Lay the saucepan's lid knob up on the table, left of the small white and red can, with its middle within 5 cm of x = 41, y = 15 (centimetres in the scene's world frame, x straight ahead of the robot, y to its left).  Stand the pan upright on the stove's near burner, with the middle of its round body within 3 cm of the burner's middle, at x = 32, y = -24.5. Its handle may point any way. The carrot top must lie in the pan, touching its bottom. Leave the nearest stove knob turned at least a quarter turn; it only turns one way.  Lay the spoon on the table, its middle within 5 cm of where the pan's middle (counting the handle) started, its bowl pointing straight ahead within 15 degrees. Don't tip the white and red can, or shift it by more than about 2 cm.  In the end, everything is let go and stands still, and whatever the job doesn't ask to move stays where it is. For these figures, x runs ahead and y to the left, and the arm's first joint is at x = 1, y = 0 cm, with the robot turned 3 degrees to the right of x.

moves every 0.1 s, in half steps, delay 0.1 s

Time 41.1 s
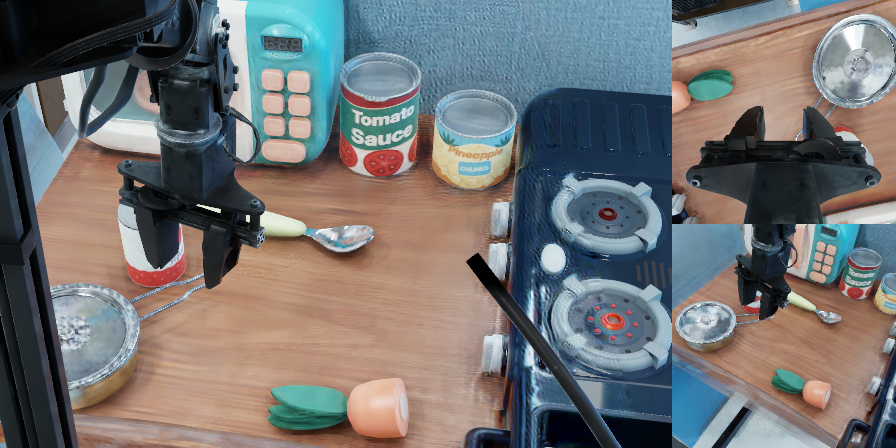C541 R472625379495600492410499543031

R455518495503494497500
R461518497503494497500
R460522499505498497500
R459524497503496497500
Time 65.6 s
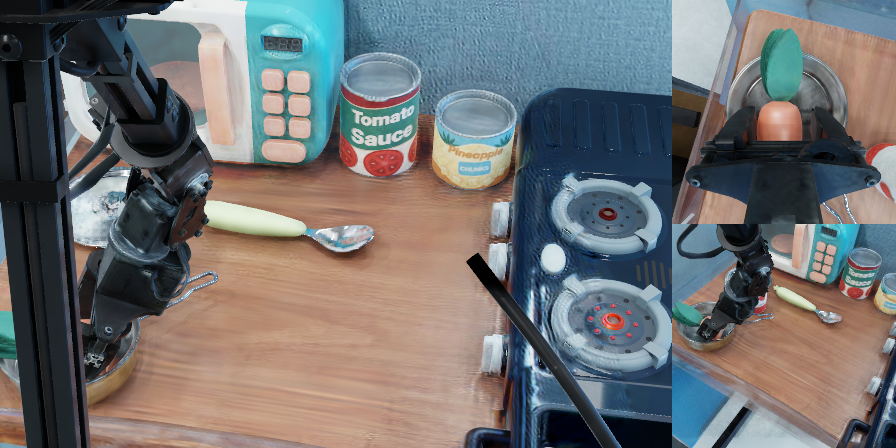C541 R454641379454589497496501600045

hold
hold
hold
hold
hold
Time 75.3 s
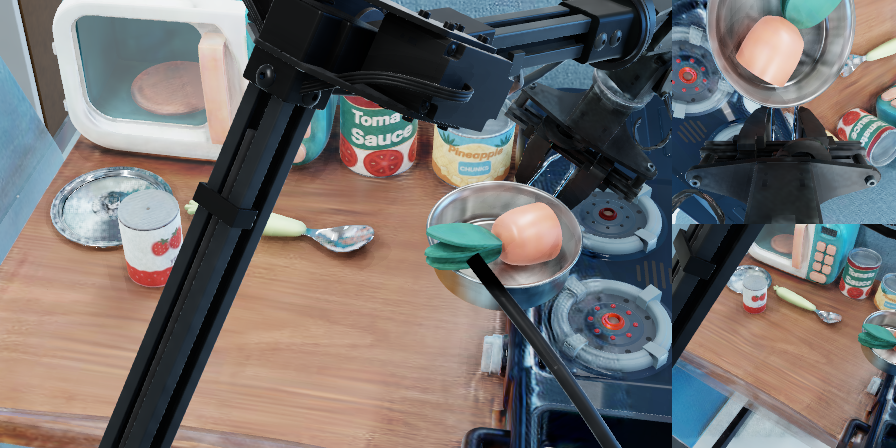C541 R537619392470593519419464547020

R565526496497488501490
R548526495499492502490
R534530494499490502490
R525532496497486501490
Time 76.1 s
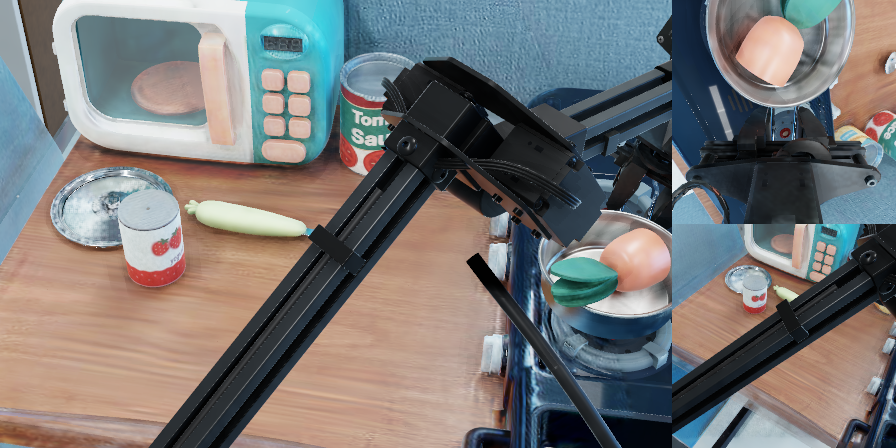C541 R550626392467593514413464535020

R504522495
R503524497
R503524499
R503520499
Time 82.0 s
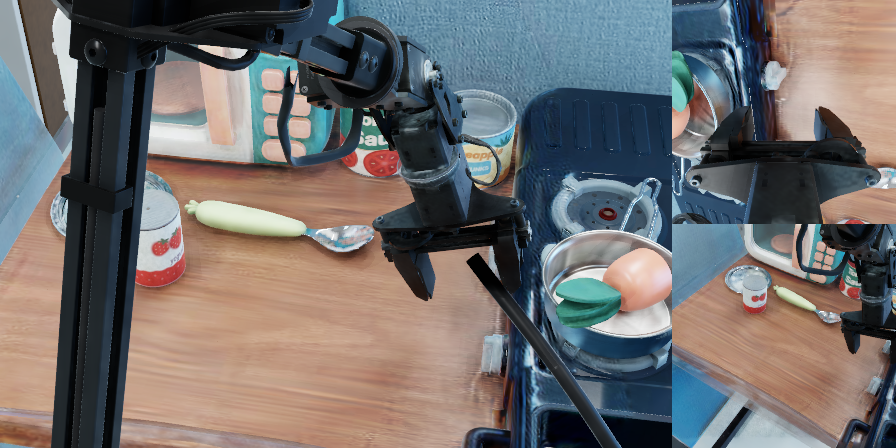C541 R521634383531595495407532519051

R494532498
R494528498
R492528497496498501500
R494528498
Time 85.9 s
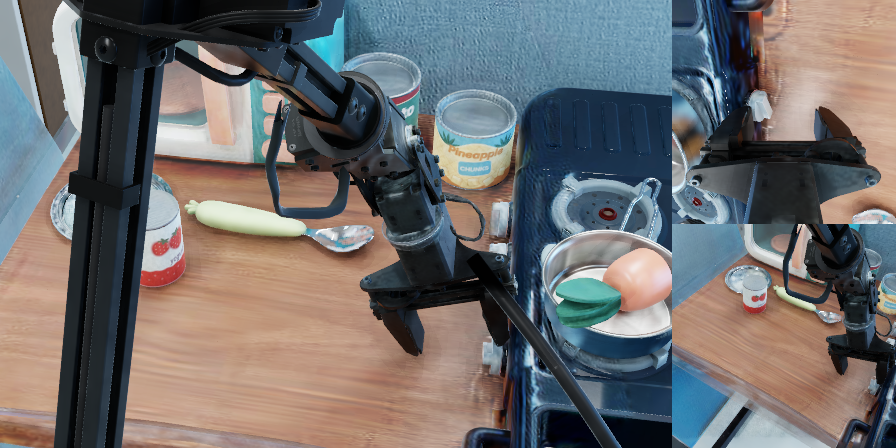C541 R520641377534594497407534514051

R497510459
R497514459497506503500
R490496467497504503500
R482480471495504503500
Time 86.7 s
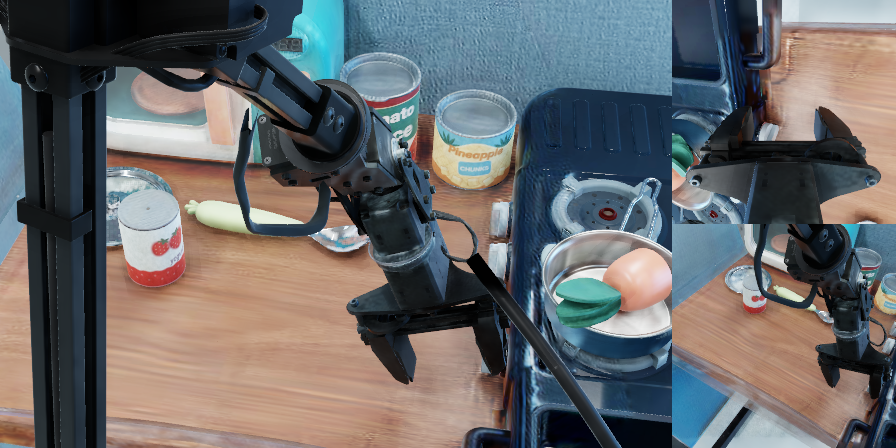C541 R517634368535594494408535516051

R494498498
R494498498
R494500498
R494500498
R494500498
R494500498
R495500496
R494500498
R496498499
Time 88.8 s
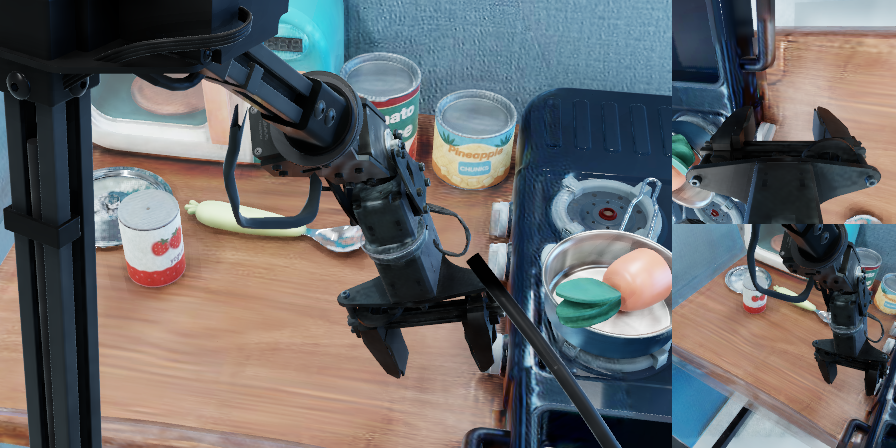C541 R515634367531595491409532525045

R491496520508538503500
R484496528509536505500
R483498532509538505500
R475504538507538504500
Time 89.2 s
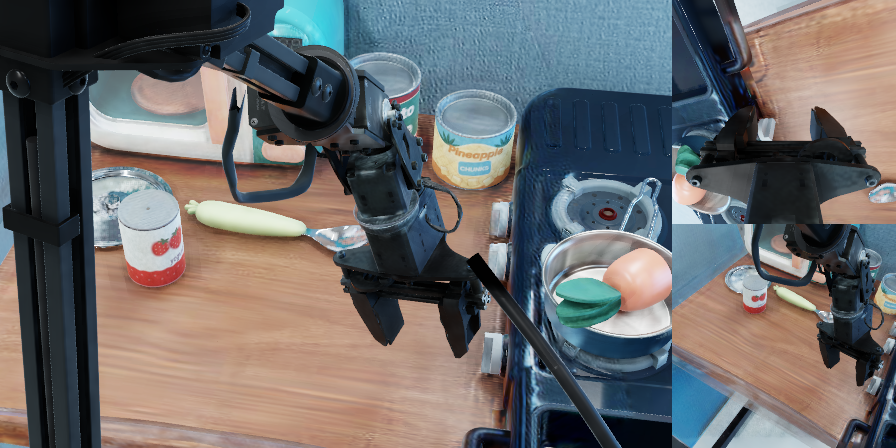C541 R512632372526596490419528551044

R471504543507536504500
R466504552507534504500
R463504555507536504500
R459506560505534504500
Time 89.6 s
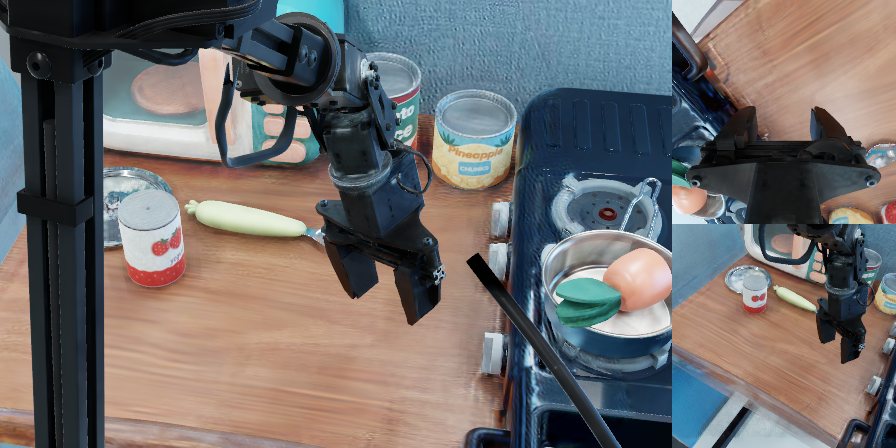C541 R506631381521597489435522572044

R456506563505534504500
R468508544503522503500
R469508542503522503500
R465506554505532504500
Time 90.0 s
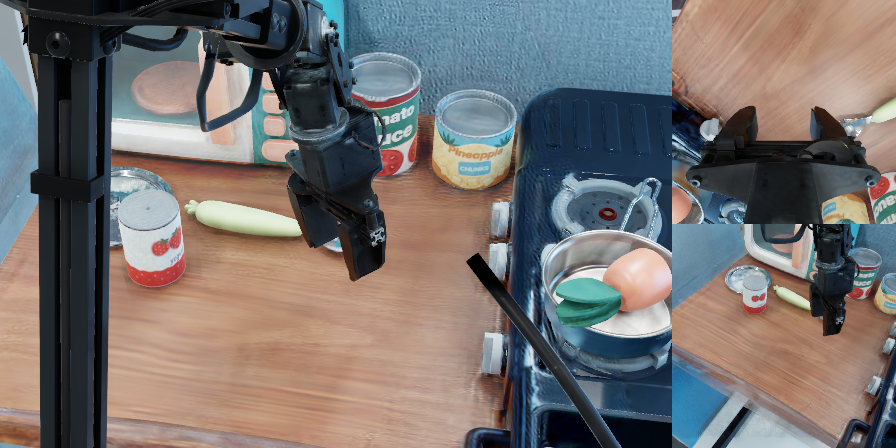C541 R499631391516598489450518585044

R474508540505520504500
R473510535503522503500
R468510544505534504500
R466512550507536504500
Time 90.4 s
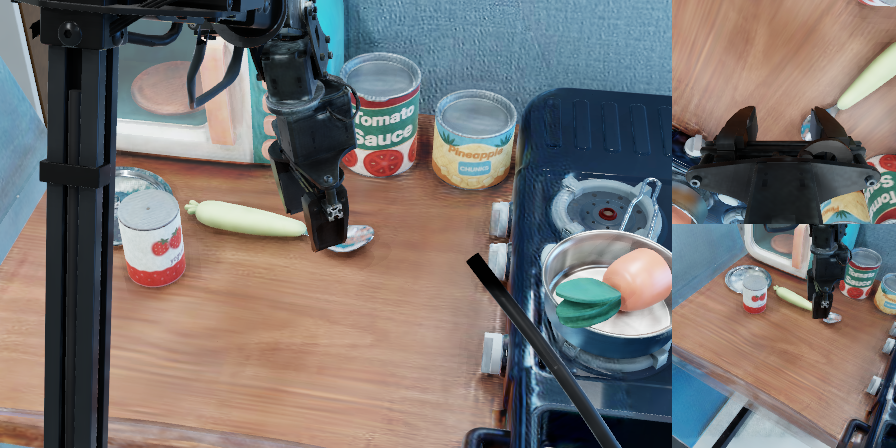C541 R493631400512599491468512594044

R466512545506536506500
R473514537504538506500
R478514533505536504500
R487514521503522503500
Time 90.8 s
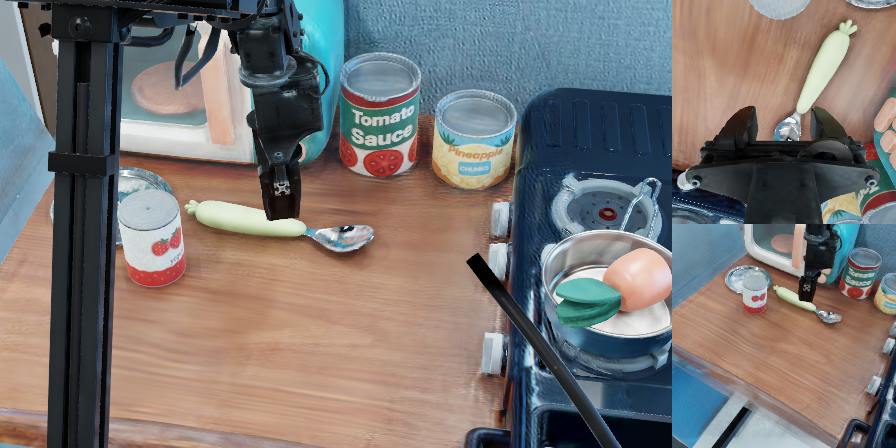C541 R488633408506600494493507600044

R490512518503522503500
R489514515503528503500
R491512514503524503500
R492514512505524504500
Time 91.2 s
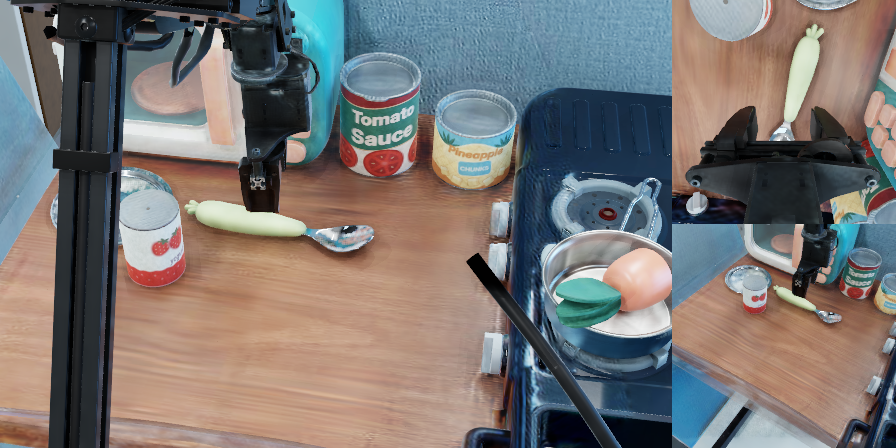C541 R485634411503600495508505600044

R494514513506530502500
R494514511506524502500
R496516511506520502500
R498520506506520502500
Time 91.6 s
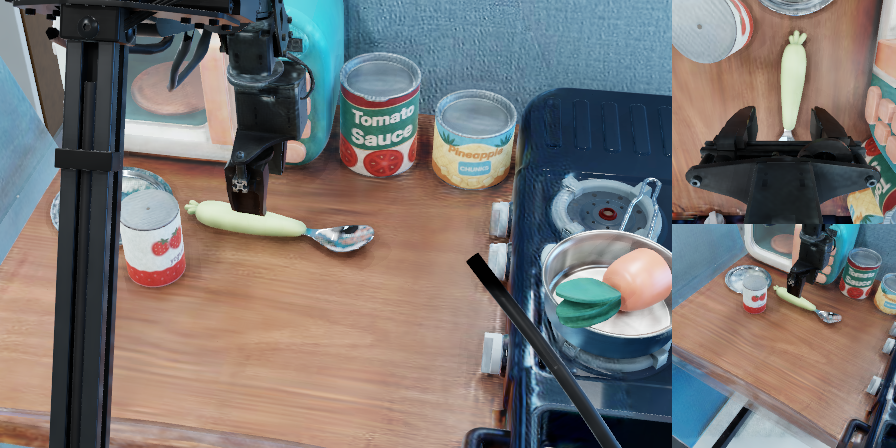C541 R484635412501600497524502597044

R501520504504518501500
R501512503502510501500
R502510501
R501508503
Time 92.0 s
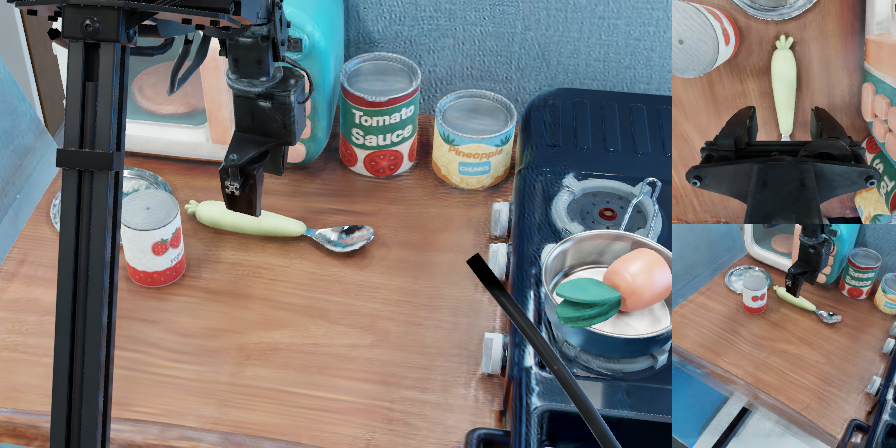C541 R484636413501600500530500595044

R501508503
R501508503
R501506503
R502508501
R501508503
R501508503
R501508503
R501508503
R503508503
R502506501
hold
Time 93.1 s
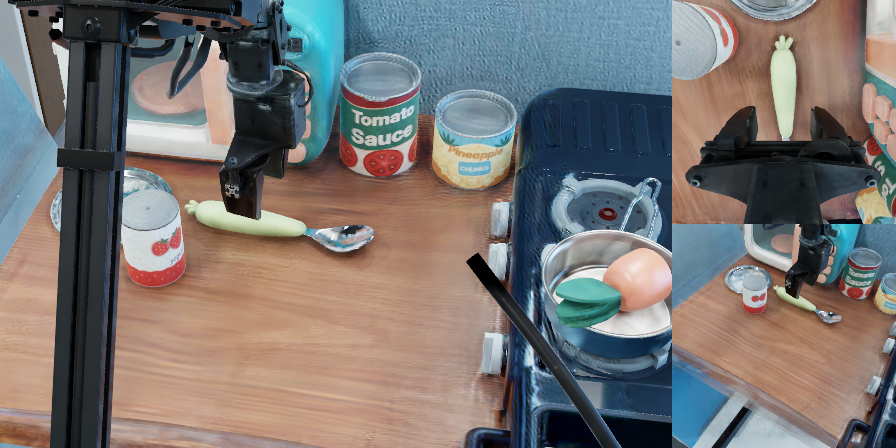C541 R484637413500600500530500595044

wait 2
R502524501
R502548501
R501552498
R499544496
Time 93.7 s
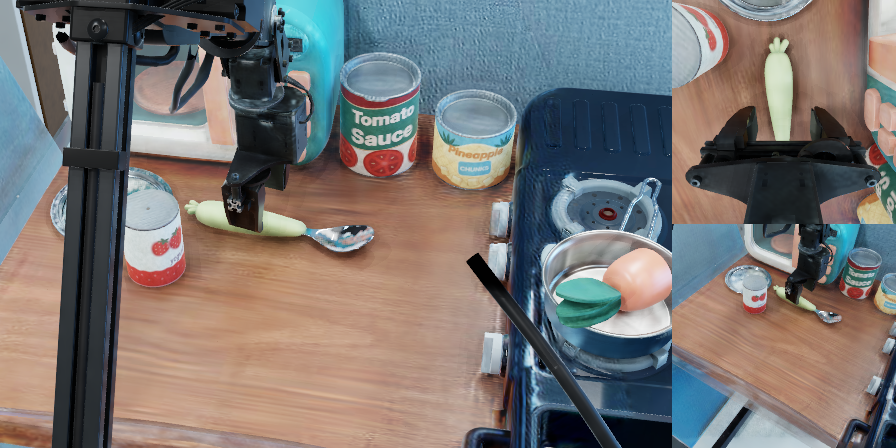C541 R484644414501600500531499595044

R501522498499500502460
R501508498497500501460
R502502501500498500470
R502500501500498500479
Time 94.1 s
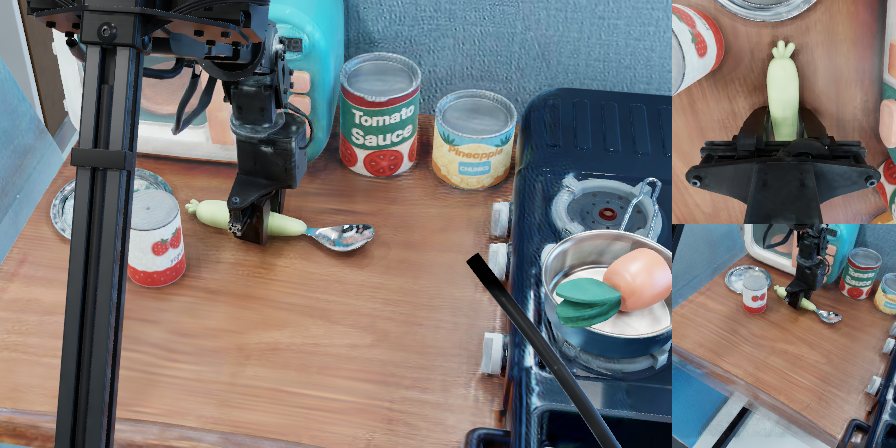C541 R484646413500600500531500595021

R502500501500498500479
R503502499500500500479
R502474501
R504446508
R502436507
R504426514
R502450511
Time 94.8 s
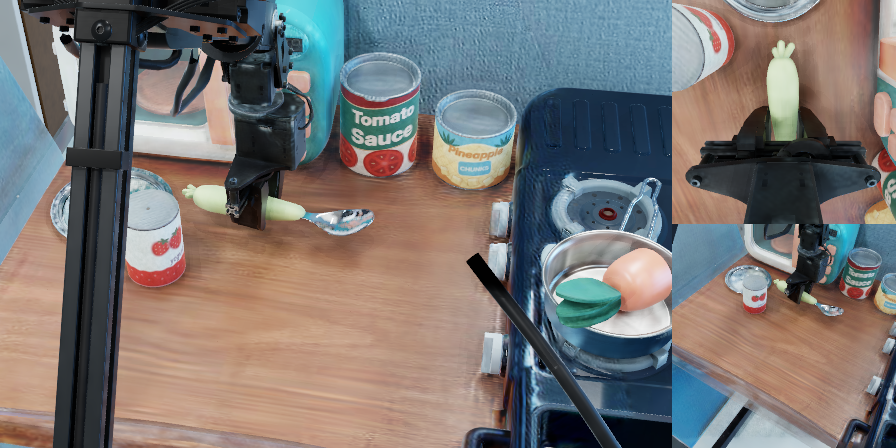C541 R484639413499600498531502595021

R502476507
R502490501
R502490501
R502492501
R502490501
R502490501
R502490501
R502492501
R502492501
R502492501
R502490501
R502490501
R502490501
R502492501
R502490501
R502490501
R502492501
R502492501
R502490501
R502490501
R502492501
R502490501
R503492499
R503492499
R500470500501484498490
R501450498501468498490
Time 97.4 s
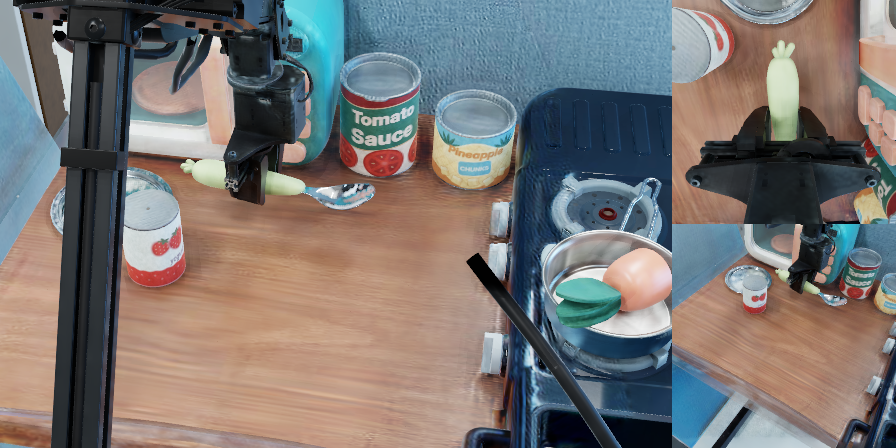C541 R484636414499600498529502596021

R498442499501460498490
R498444499503462499490
R494456494503462499490
R489462488503460499490
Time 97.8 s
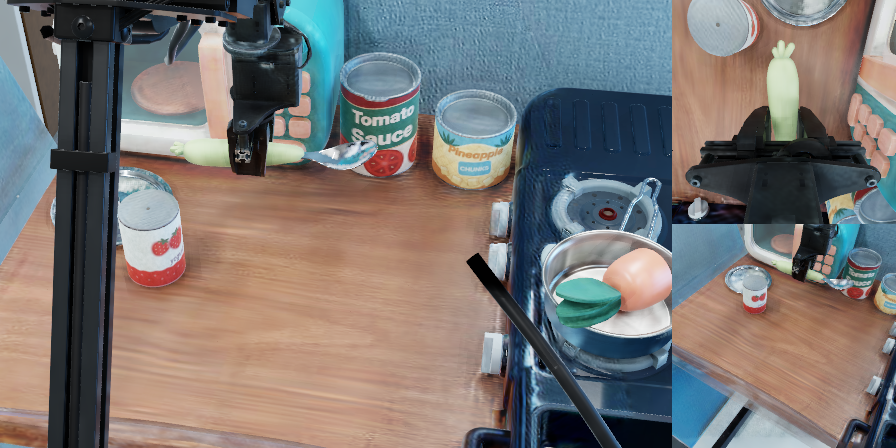C541 R483627413499600499502501600021

R484472484501460498490
R480482478499460497490
R474488472501458498490
R468490468501458498490
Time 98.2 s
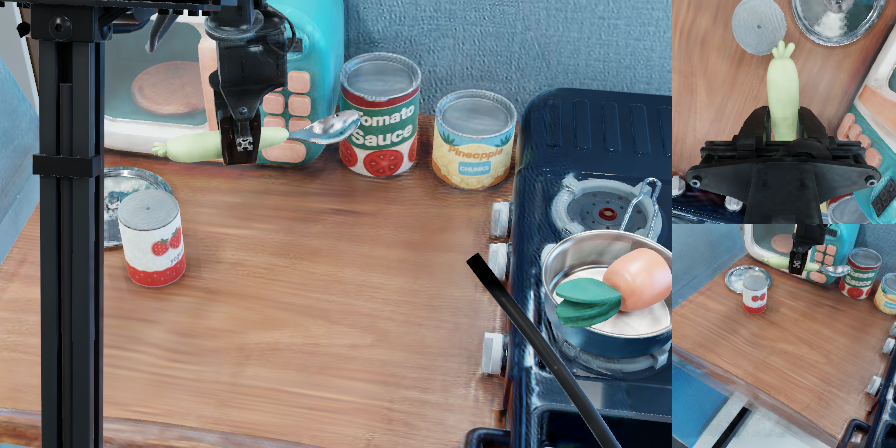C541 R479625409499600497475502597021

R468488470503460499490
R466488470503458499490
R467490468503458499490
R466490470503458499490
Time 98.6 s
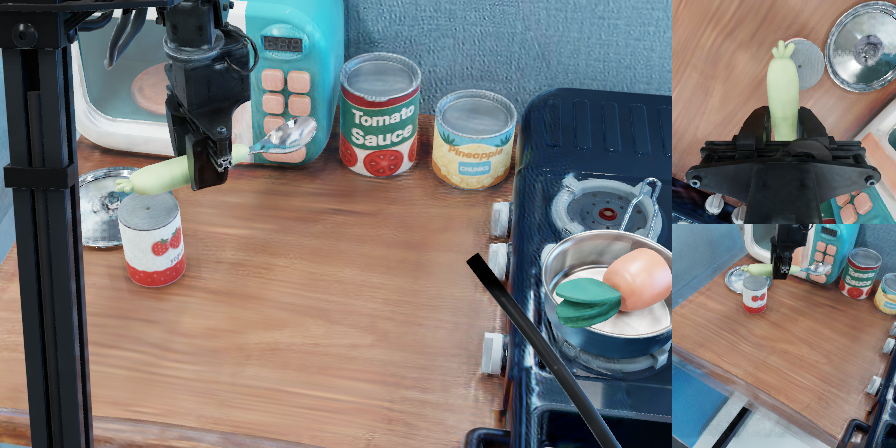C541 R473624402499600497450502586021

R468490470504458499490
R468490470504458499490
R468490470503458499490
R466490470503458499490
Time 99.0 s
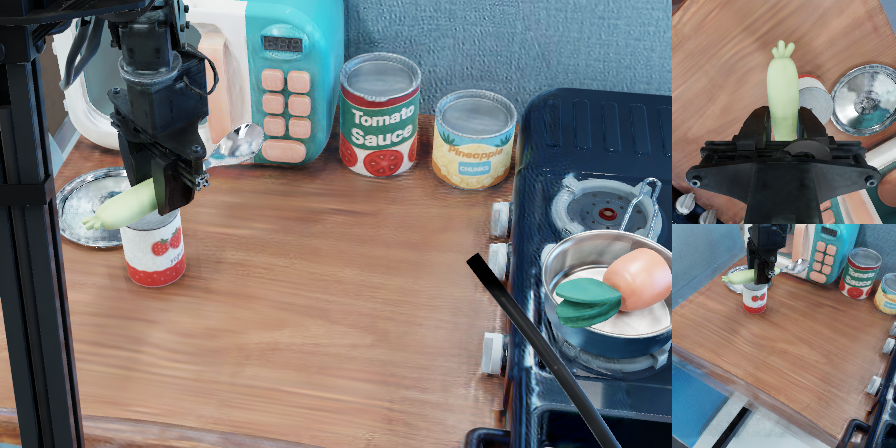C541 R467624396498600497428501569021

R467492468503460499490
R468492468503458499490
R468490470504458499490
R466490470504458499490
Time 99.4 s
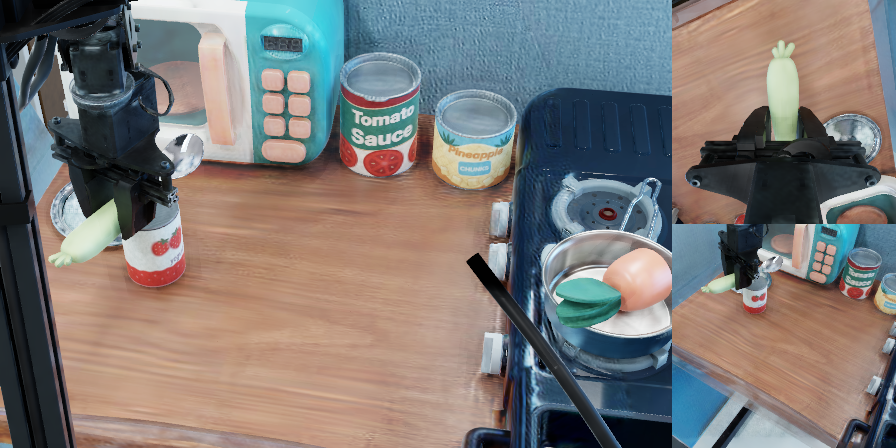C541 R460624389498600497412500548021

R468492470503458499490
R471492473503460499490
R479496482503460499490
R485500489504458499490
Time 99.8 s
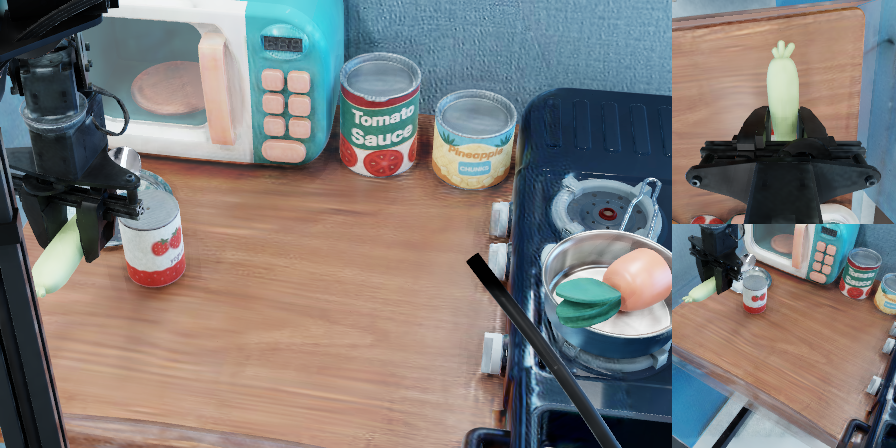C541 R454624383498600496403499523021

R487524487504474499490
R484544484503490499490
R490558486
R494560492
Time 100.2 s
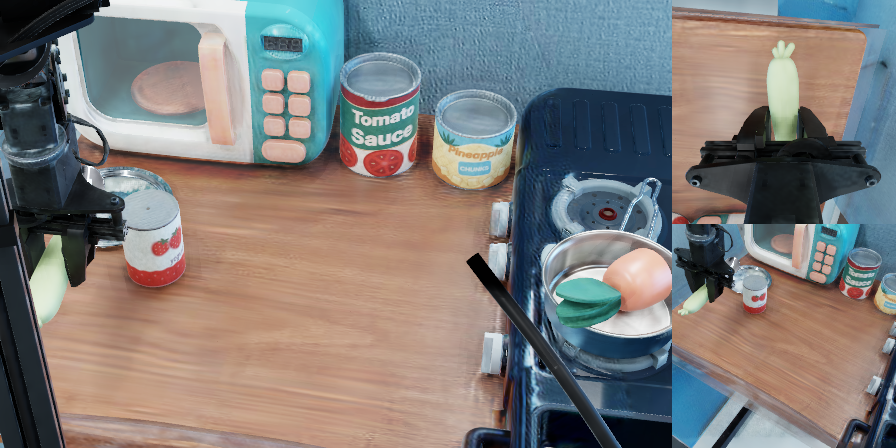C541 R452630381498600500401497511021

R500556494
R499544496
R501534498
R501528498
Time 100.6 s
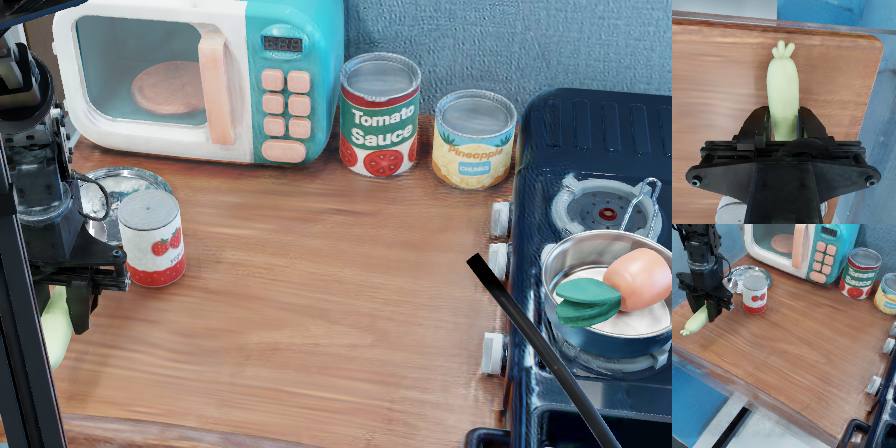C541 R451640381498600499401498511021

R501524498
R501516498
R503514499
R500514500
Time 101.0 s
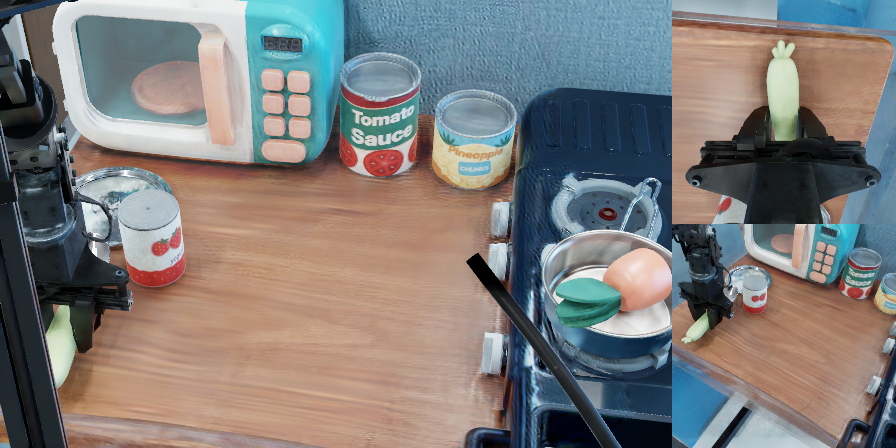C541 R451643381498600499401498512021

R500516500
R501516498
R501512498
R501506498499498497518
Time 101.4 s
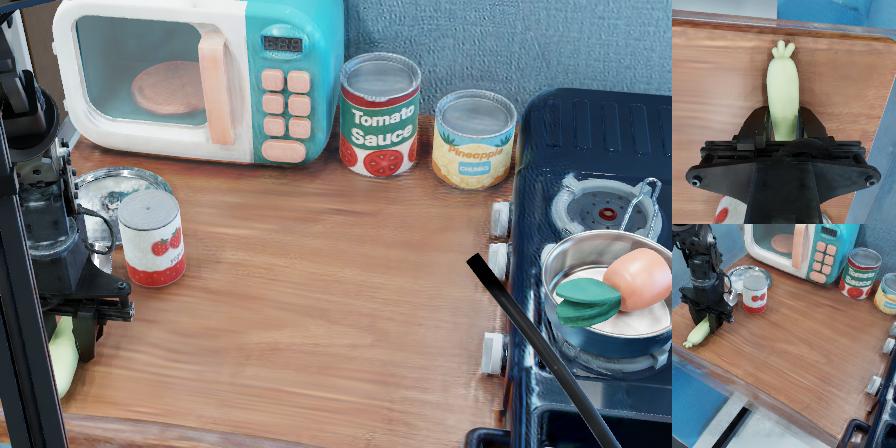C541 R451646381498600499401498512021

R502502501501498498518
R500500500501498498515
R500500500
hold
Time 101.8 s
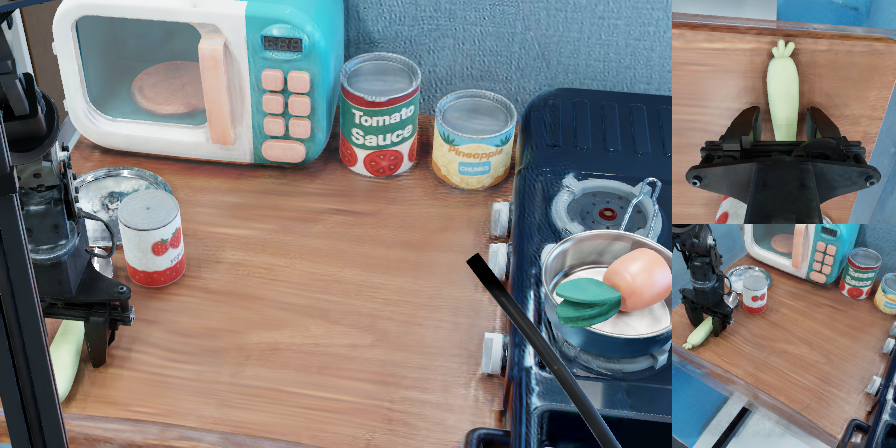C541 R451646381498600499401498513037

hold
hold
hold
hold
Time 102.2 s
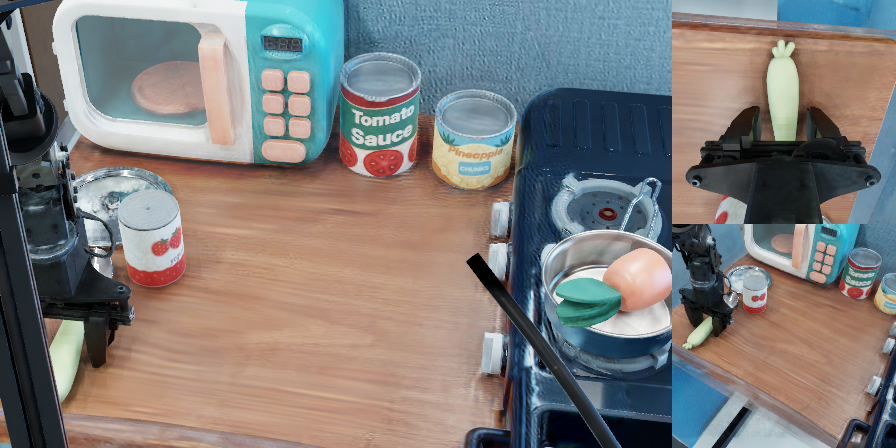C541 R451646381499600499401499512037

hold
hold
hold
R500476500
R502452501
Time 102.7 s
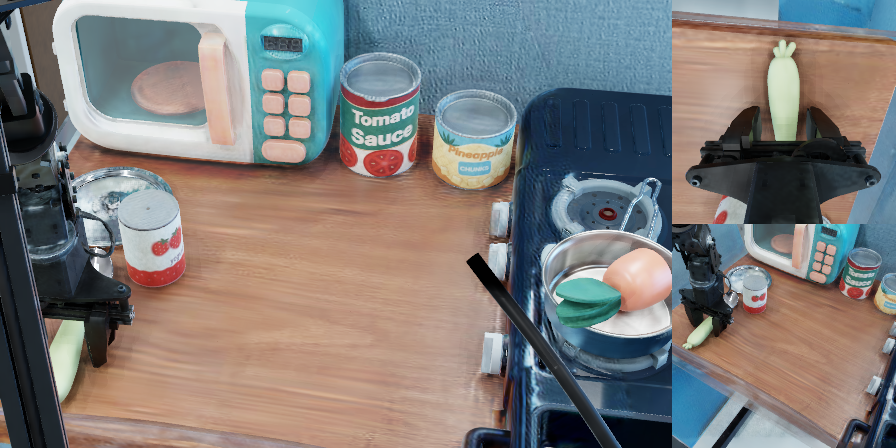C541 R452646380499600498401500511037

R506424502
R509402503
R531402502
R549408500506498502500
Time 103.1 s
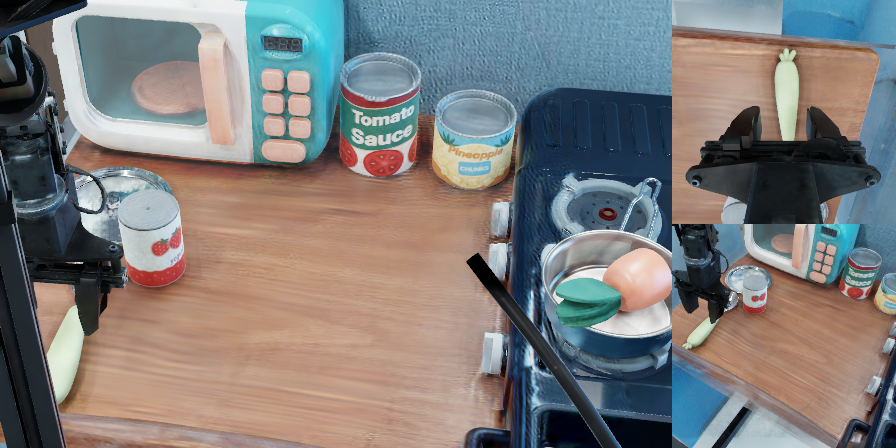C541 R453631378500600496400500510037

R554432497
R551450498506504502500
R530472498
R513486500
